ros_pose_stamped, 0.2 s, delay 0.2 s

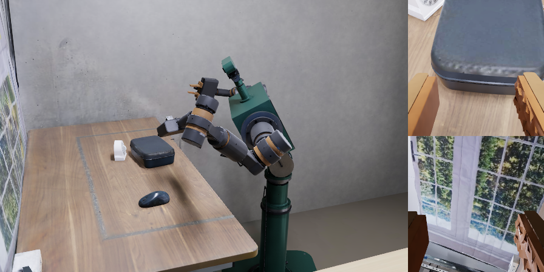R 416 -479 248, 82 52 23, 28 -3 -96, 32. L 497 94 197, 47 -71 -53, -83 -56 1, 27. Base. Camera 325 1798 807, 1 -94 -34, -100 -1 0
right_pose: {position: {x: 0.4160, y: -0.4792, z: 0.2476}, orientation: {x: -0.569, y: 0.251, z: -0.437, w: 0.650}}
right_gripper: {position: 0.0316}
left_pose: {position: {x: 0.4972, y: 0.0942, z: 0.1965}, orientation: {x: 0.772, y: -0.411, z: 0.427, w: 0.230}}
left_gripper: {position: 0.0273}
base: {forward: 0.0000, left: 0.0000, turn_left: 0.000}

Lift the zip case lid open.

right_pose: {position: {x: 0.4158, y: -0.4791, z: 0.2477}, orientation: {x: -0.569, y: 0.251, z: -0.437, w: 0.650}}
right_gripper: {position: 0.0297}
left_pose: {position: {x: 0.4974, y: 0.0941, z: 0.1966}, orientation: {x: 0.772, y: -0.411, z: 0.427, w: 0.230}}
left_gripper: {position: 0.0264}
base: {forward: 0.0116, left: 0.0062, turn_left: -0.010}
